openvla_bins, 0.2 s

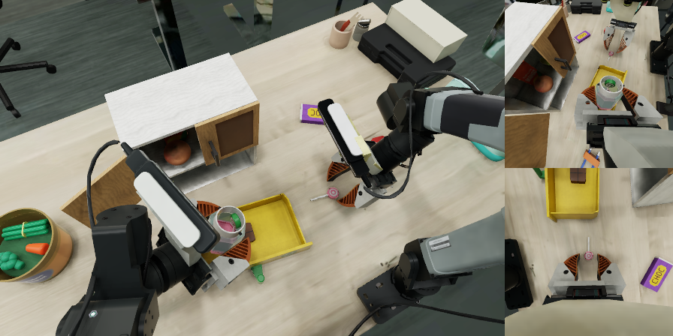R 191 43 683, -47 54 70, -31 -84 43, 48. L -46 108 542, 56 -22 80, 67 69 -27, 63. Camera 659, 0 -46 -89

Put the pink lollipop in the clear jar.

127 128 131 130 128 128 117 128 128 128 128 128 128 112
